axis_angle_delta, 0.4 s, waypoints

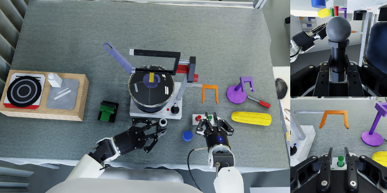R 396 -279 79, 87 0 -49, 0 -100 0, 29. L 331 -86 146, 43 -90 7, 90 44 0, 26. Camera 122 -36 988, 36 1 -93, 4 -100 0

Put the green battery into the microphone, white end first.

right position: -0.1 -0.5 -0.1; rotation: -0.61 0.65 -0.46 0.5; gripper: 3.0
left position: 0.0 0.0 0.0; rotation: -0.69 0.11 -0.72 0.1; gripper: 0.0
